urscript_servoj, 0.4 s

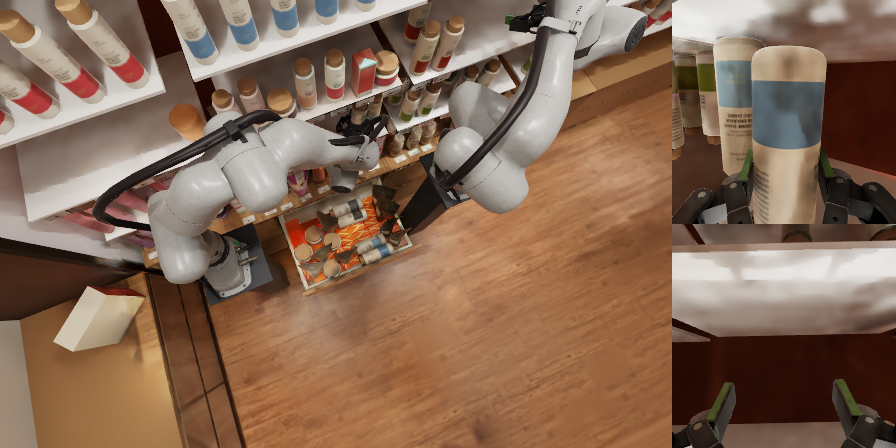R joints -55 -75 -17 -173 41 122 102, 246 -680 393, 85 0 -53, -1 100 -1, 91. L joints -91 38 13 -114 125 124 18, 286 -192 115, 81 -56 -17, 56 83 -4, 58. Camera -318 148 1120, 23 -9 -97, -38 -92 -1
servoj([-0.9672, -1.3123, -0.2903, -3.0181, 0.7143, 2.1239, 1.7843]) # right
rq_move(0) # right
servoj([-1.5866, 0.6593, 0.2259, -1.9951, 2.1811, 2.1658, 0.3089]) # left
rq_move(93) # left

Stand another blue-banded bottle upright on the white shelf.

servoj([-1.5662, 0.7175, 0.2212, -1.9452, 2.2005, 2.1844, 0.2696]) # left
rq_move(202) # left
